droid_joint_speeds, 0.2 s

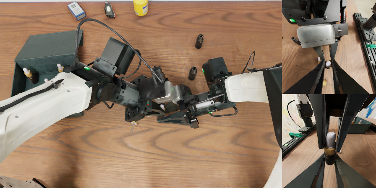R joints 15 111 49 -21 -74 -82, 246 -16 84, -21 94 -28, 98 22 -2, 22. L joints -29 90 53 -26 40 46, 248 -13 132, -1 -73 -68, -100 -5 6, 19. Camera 6 -4 711, 44 7 -90, 5 -100 -5

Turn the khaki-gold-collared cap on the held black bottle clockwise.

[0.00, 0.00, 0.00, -0.01, 0.00, -0.01, 0.89, 0.11, 0.68, 0.87, -1.25, 0.31, 1.49, 0.95]
